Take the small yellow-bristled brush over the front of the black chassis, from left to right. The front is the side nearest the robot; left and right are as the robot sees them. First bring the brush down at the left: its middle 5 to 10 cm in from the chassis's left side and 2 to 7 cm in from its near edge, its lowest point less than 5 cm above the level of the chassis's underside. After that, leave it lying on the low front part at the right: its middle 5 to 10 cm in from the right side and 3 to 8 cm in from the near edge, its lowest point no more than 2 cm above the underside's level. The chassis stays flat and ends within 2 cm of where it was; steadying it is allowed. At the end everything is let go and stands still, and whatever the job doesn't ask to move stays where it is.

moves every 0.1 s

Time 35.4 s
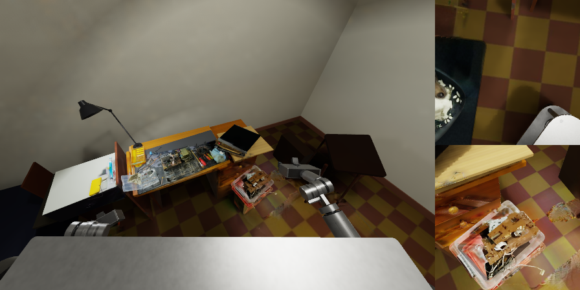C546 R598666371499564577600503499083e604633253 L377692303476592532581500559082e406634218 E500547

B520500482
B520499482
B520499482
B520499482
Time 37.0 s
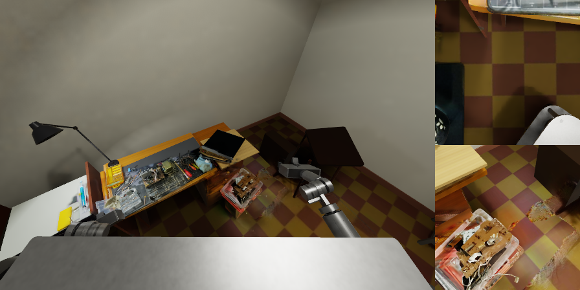C546 R598666371499564577600503499083e604633253 L377692303476592532581500559082e406634218 E500547

B520500482
B520500482
B520500482
B519500482
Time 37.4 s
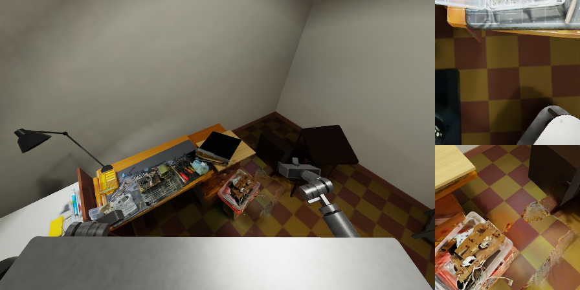C546 R598666371499564577600503499083e604633253 L377692303476592532581500559082e406634218 E500547

B519500482
B519500482
B520499482
B520499482
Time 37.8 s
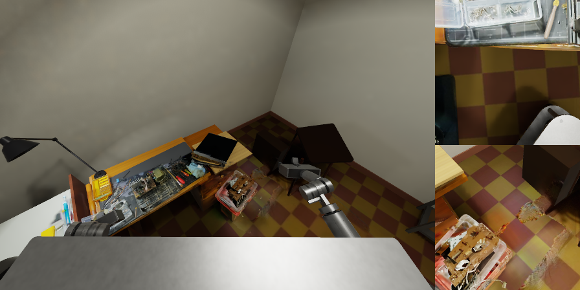C546 R598666371499564577600503499083e604633253 L377692303476592532581500559082e406634218 E500547

B520499482
B520500482
B519500482
B519500482
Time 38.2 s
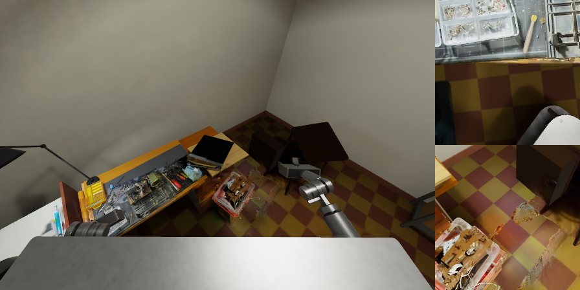C546 R598666371499564577600503499083e604633253 L377692303476592532581500559082e406634218 E500547

B519500482
B520500482
B520500482
B520500482
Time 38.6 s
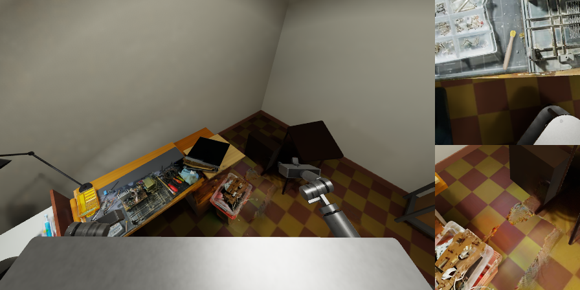C546 R598666371499564577600503499083e604633253 L377692303476592532581500559082e406634218 E500547

B520500482
B520500482
B519500482
B519500482
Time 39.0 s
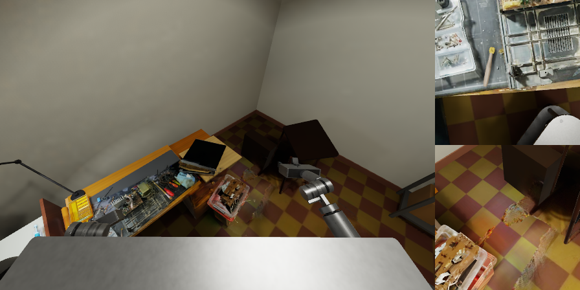C546 R598666371499564577600503499083e604633253 L377692303476592532581500559082e406634218 E500547

B514500487
B510500492
B505500497
hold
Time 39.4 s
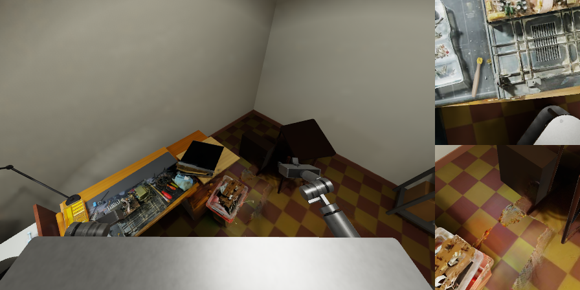C546 R598666371499564577600503499083e604633253 L377692303476592532581500559082e406634218 E500547

hold
hold
L497508497500501499460
L493515494500502499460
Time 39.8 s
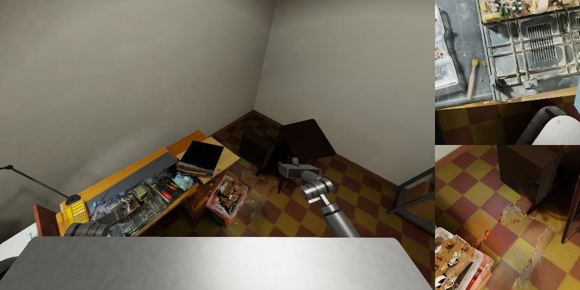C546 R598666371499564577600503499083e604633253 L376694304478592534582499557058e405634217 E500547

L489526490499503500460
L486535488498505500465
L486539488498506499477
L487541490498506499492
